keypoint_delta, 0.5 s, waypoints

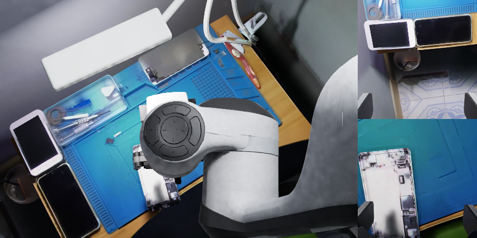R -10 775 90, -2 100 1, 99 1 14, 85. L -301 545 58, -1 100 -2, 43 -1 -90, 85. Camera 859, 0 98 22, 100 0 0

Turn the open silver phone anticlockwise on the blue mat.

R462511485507501481501497509
